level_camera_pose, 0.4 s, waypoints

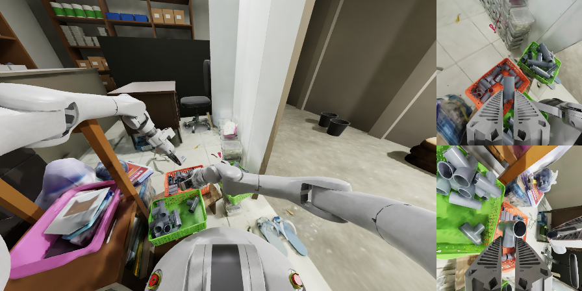R -173 585 505, -52 71 47, -40 -69 60, 35. L -239 503 587, 35 92 17, 86 -25 -44, 28. Base. Camera 758, 0 54 84, 100 0 0
R457646376448571547460431560035 L440626397535592517586475456028 B500500500

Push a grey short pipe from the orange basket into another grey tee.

R448652369458579545464441572000 L440626397535592517586475456000
